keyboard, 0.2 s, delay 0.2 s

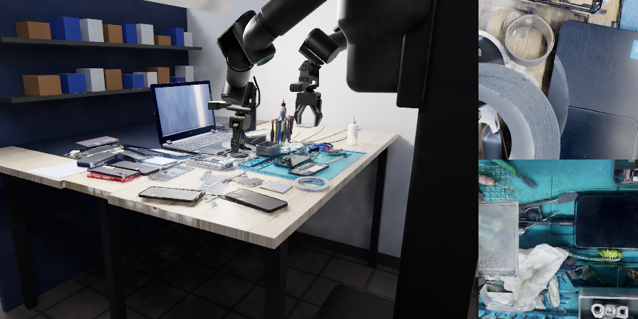R 266 231 1415, 0 100 0, -84 1 54, 63. L -6 308 1343, -8 100 4, 37 -1 93, 47. Camera 352, 0 26 97, 100 0 0

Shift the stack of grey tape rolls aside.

R> x4 L> a6 r8 s3 i1 q8 l2 x1
